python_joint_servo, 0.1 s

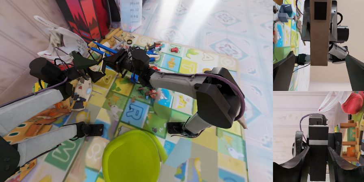R joints 45 113 70 42 -15 90, 353 150 241, 51 86 -2, -1 -1 -100, 30. L joints 8 80 32 47 70 -91, 303 182 243, 48 -88 -1, 3 1 100, 86. Camera 62 7 571, 34 -3 -94, -2 -100 2
right.servo_j([0.788, 1.975, 1.226, 0.732, -0.254, 1.569])
right.gripper.move(0.030)
left.servo_j([0.148, 1.391, 0.555, 0.819, 1.219, -1.589])
left.gripper.move(0.086)

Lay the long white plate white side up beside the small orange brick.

right.gripper.move(0.000)
left.servo_j([0.110, 1.408, 0.558, 0.839, 1.157, -1.575])
left.gripper.move(0.087)
